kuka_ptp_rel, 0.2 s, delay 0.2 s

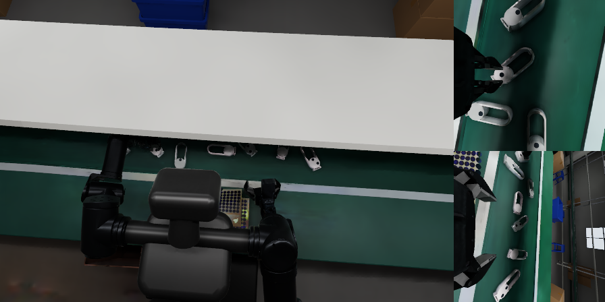R joints 58 -8 -2 -143 -5 29 3, 249 -216 157, 80 14 -58, 15 -99 -3, 107. L joints -19 23 -5 -71 100 83 76, 391 286 57, 1 0 -100, 17 -98 0, 25. Camera 4 -113 1311, 30 4 -95, 7 -100 -2

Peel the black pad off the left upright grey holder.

L: PTP_REL {A1 -0.63, A2 2.34, A3 -4.55, A4 0.23, A5 0.62, A6 -2.92, A7 -2.82}
